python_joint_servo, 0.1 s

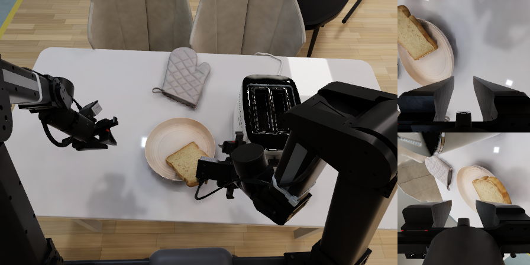R joints 34 110 13 61 10 -63, 286 -84 167, 72 32 -61, -68 14 -72, 45. L joints 7 119 65 -35 29 3, 339 221 142, 2 -42 -91, -9 90 -42, 30. Camera -7 4 791, 50 -4 -86, -5 -100 2
right.servo_j([0.599, 1.926, 0.231, 1.069, 0.173, -1.092])
right.gripper.move(0.045)
left.servo_j([0.118, 2.070, 1.126, -0.607, 0.499, 0.054])
left.gripper.move(0.030)

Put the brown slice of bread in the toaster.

right.servo_j([0.636, 2.040, 0.237, 1.151, 0.183, -1.172])
right.gripper.move(0.044)
left.servo_j([0.116, 2.068, 1.130, -0.612, 0.496, 0.054])
